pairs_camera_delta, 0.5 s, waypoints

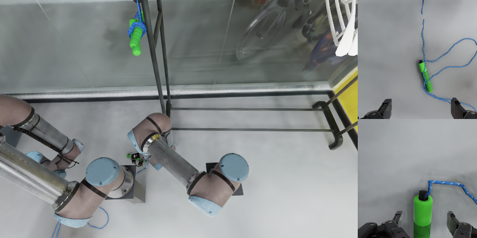R -299 325 1504, -28 40 87, -29 83 -47, 70. L -714 351 1120, -11 54 83, 33 81 -49, 87. Camera 1506, -1 -50 -87

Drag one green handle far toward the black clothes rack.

R: position x=+3 y=+14 z=+26 rotation rx=-0.1 ry=+0.1 rz=+0.1 | L: position x=+0 y=+0 z=+0 grip=+1
